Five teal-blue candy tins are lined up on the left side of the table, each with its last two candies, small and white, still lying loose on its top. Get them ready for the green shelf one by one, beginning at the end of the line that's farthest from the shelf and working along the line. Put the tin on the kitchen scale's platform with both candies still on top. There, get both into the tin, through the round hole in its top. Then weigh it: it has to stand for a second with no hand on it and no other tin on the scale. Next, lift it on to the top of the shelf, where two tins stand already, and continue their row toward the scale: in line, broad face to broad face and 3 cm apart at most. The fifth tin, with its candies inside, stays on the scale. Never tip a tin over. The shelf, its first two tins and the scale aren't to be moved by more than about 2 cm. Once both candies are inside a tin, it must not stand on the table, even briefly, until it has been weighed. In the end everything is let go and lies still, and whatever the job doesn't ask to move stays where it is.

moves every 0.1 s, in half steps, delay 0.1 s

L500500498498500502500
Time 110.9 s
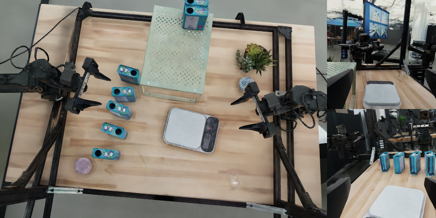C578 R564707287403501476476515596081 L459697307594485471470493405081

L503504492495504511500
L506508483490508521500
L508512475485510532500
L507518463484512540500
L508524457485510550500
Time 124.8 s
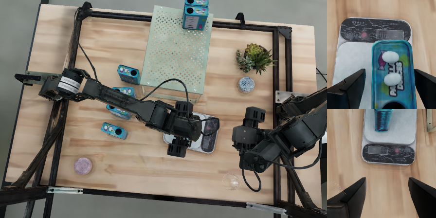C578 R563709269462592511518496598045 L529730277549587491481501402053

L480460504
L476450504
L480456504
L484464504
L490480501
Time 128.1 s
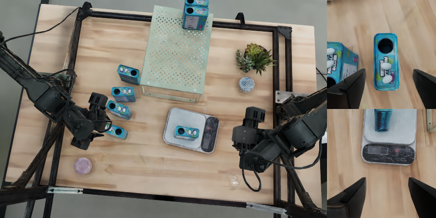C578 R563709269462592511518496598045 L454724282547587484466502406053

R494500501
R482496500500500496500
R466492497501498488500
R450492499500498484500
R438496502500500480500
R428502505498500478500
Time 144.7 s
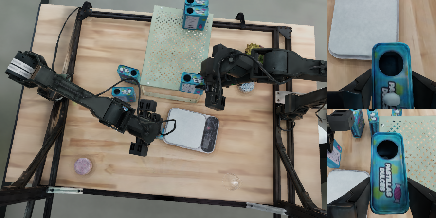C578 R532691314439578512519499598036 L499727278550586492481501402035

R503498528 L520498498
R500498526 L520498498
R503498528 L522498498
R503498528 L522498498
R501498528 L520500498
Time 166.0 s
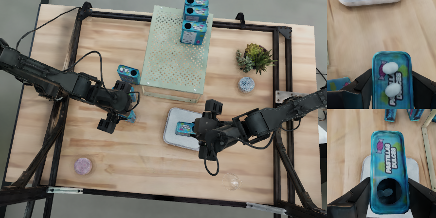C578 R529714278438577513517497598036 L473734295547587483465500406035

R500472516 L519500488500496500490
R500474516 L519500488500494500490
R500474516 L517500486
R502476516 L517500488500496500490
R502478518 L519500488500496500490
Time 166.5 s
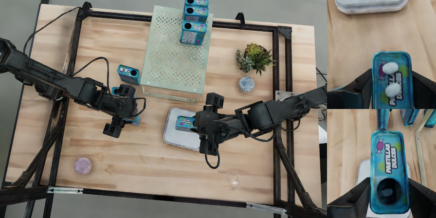C578 R529708282438578513517497598036 L477734292547587485469501405035

R502478520 L519500490500494500490
R500476520 L519500490
R500478520 L519500490500496500490
R500478520 L521500492500496500490
R502480520 L522500494498494500490
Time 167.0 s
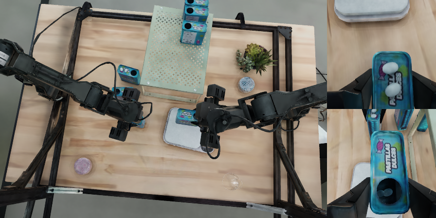C578 R529703287438578513517498598036 L482734290548587487472501404035

R502478522 L520500494
R502478520500498500490 L522498494500496500490
R502478520 L522496494500496498490
R500480520 L522496496500496498490
R500480520 L520494496500496500490
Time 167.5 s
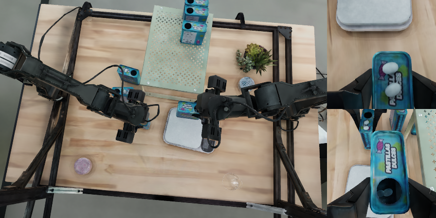C578 R529698293438578512516498599036 L488734288549587488476501403035

R502480520 L520492494500496500490
R502480522 L518490494
R502480522 L520490494500496500490
R500482524 L518490496
R500484524 L518490496500496500490
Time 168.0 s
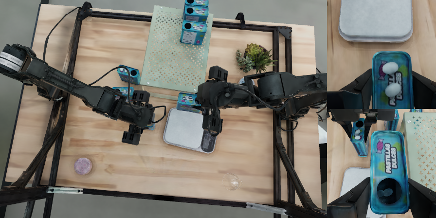C578 R529694298439578512517498599036 L492731287549586490479501402035

R500486524 L518490496500496500490
R502488524 L518488494
R502492526 L518490494500496500490
R502492526 L518490494
R501494528 L520492496
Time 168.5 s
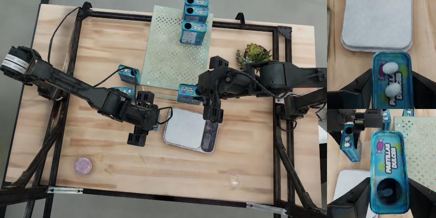C578 R530691304439578512517498599036 L496729286550586492482501402035

R500494526 L520490494500498500490
R500496526 L520492494
R500498526 L520494494
R503498528 L520496494500498500490
R503500528 L520498496
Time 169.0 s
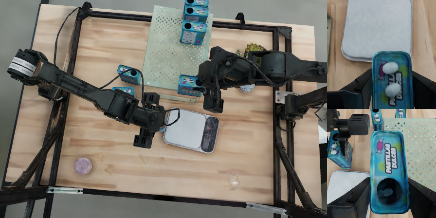C578 R530691311439578511517499599036 L501727284550586492483501401035

R500500526 L520498494
R500500526 L522498494
R500500526 L522498494
R500500526 L520498494
R501500528 L520500494
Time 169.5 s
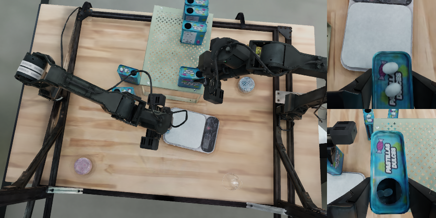C578 R530691318439578511517499599036 L507726283550586493484501401035

R501500528 L522502496
R501500528 L522502494
R500498526 L520500494
R500500526 L522498494
R500500526 L522498494
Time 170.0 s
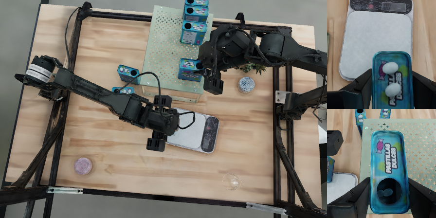C578 R531691325439578511517500599036 L512727281550586493484501401035

R502498526 L520500494
R500498526 L522498494
R500500526 L522500494
R501500528 L522500494
R501500528 L522500494
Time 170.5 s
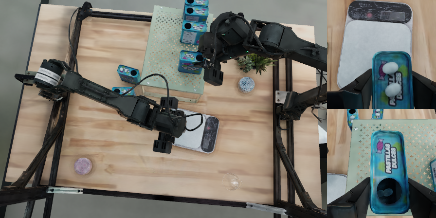C578 R531692331438578510517500599036 L517727280550587493484501401035

R500500526 L520500494
R500498526 L520500494
R500498526 L522502494
R501498528 L522500494
R501502528 L522498494
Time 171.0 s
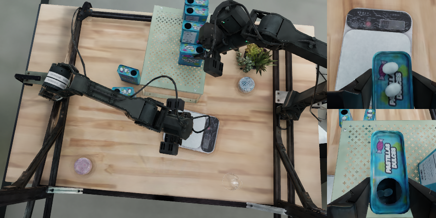C578 R531692338438578510517501599036 L522727278550587493484501401035

R503500528 L524498494
R503500528 L525498492
R500504526 L527500491
R500508524 L527500491
R502518516 L522508494
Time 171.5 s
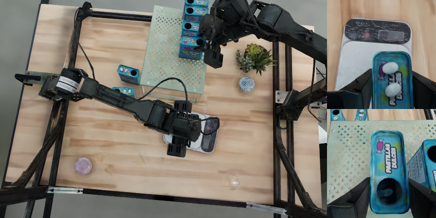C578 R532693346438578510517501599036 L529727276549587493484501401035

R501524510 L514516497
R500522504 L506520499
R500514500 L502516500
R500506500 L498512500
L498508500
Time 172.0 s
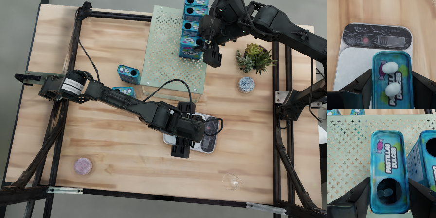C578 R532697347438578510517501599036 L531728276550586493484501401035

R500500500500498500514 L498510500500500502519
R500500498500498500507 L498512500500500502519
L498510502500500502515
hold
hold
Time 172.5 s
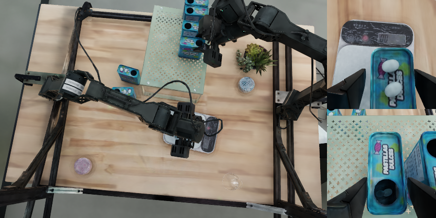C578 R532697347438578509516501599043 L531730276549587493484501401053

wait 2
R512478497 L494484501
R526456496 L486470501
R525444484 L482460502
R520444474 L482460502
R509450463 L482464504
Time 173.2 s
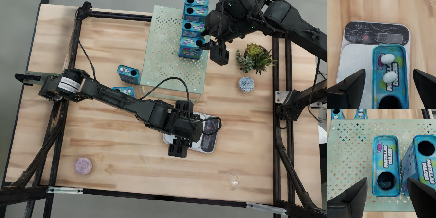C578 R536689345438578509516501599043 L528725276549587493484501401053

R500456456 L482462504
R497476472 L490478503
R499490490 L498492500
hold
hold
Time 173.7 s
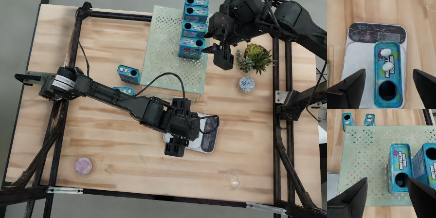C578 R536682339438578509516501599043 L526719277550587493484501401053

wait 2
L496498504
L487492513500498500500
L474484527
L459478538500496500500
L446478547500494500500
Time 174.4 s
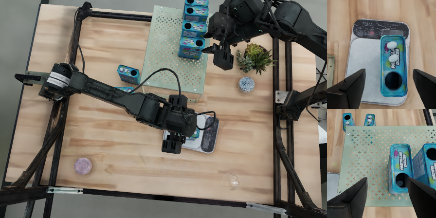C578 R536682339438578509516501599043 L522717280549587493485501401053

L435478554500494500500
L422480562500494500500
L412484567500494502500
L404494565500494502500
L398504564500494500500
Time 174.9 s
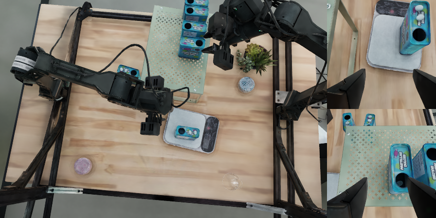C578 R536682339438578509516501599043 L504711295549587496491501400053

L395516560500494500500
L397524556500492500500
L400532550500492502500
L408538543500494502500
L419540538500494500500
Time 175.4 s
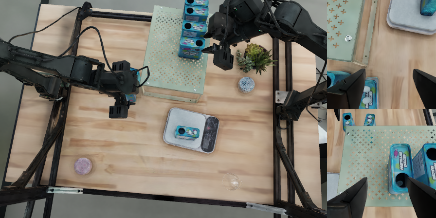C578 R536682339438578509516501599043 L475716310549587500498501400053

L431540531
L444536521500496500500
L459528514
L477518508
L490508505
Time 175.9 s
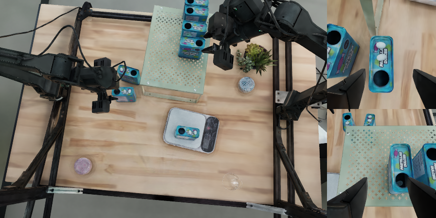C578 R536682339438578509516501599043 L463723315549587501501501400053

hold
hold
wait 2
R495506490498500498500
R481522468491498491500
R465544433484498481500
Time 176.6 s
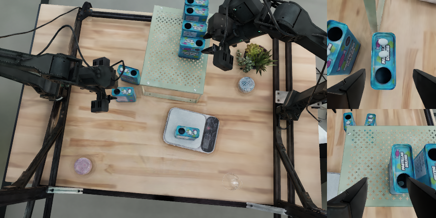C578 R535682337439579508515502599043 L462724315549587501501501400053

R456562398479498472500
R458572371480498464500
R466580353486498457500
R481582341492498455500
R497580344500498456500
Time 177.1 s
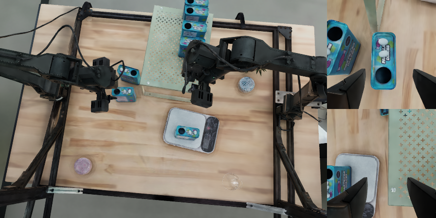C578 R526699307464593496515510598043 L462724315549587501501501400053

R512572356506498461500
R518560378511498469500
R521544408510498477500
R515526446507500487500
R506510479
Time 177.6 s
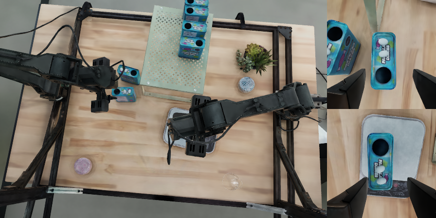C578 R530714277492600502515499599043 L462724315549587501501501400053

hold
hold
hold
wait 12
R500500500500500500464
R500498500500500500464
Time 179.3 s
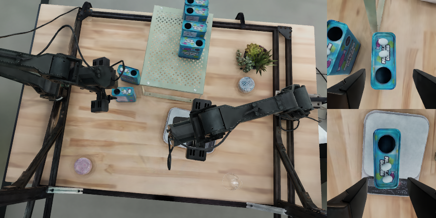C578 R530715275493600503516498599030 L462724315549587501501501400053

R502500500500500500477
hold
hold
hold
hold
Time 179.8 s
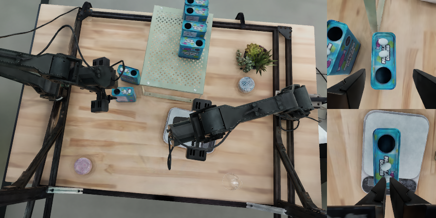C578 R530715275493600503516498599004 L462724315549587501501501400053

R508506499502500504500
R518512498503500508500
R524516498503500510500
R524516500501500510500
R516518500501502508500
R510524499501502506500
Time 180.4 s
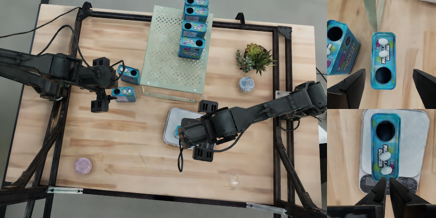C578 R535718275485599505516498599004 L462724315549587501501501400053

R504522500
R500518500
R498508500
hold
R494500503
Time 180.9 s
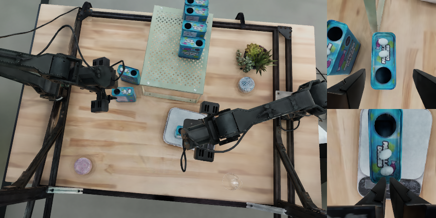C578 R536722275484599505516498599004 L462724315549587501501501400053

R488500503
R484502502
R482504502
R482504502
R478502504
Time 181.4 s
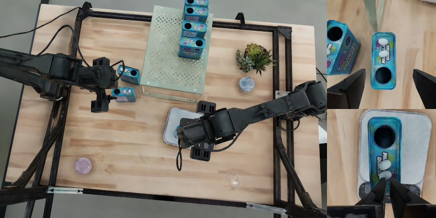C578 R533722276484599505517498599004 L462724315549587501501501400053

R476502502
R476504504
R476502502
R476502502
R476504502
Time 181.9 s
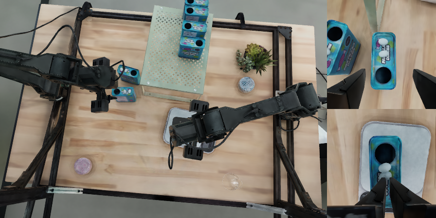C578 R527722277483598505517498599004 L462724315549587501501501400053

R478502502
R484494502
R488486501
R498484500500498504540
R506480499501500510540
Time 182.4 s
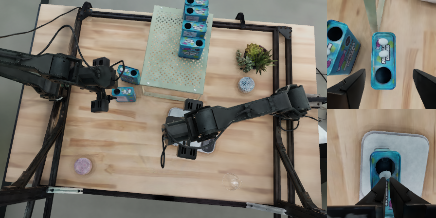C578 R523720277484599505517497599010 L462724315549587501501501400053

R510488497504500518538
R512492497504500524519
R512496497504500524507
R512494497504500524500
R512494497504500522500
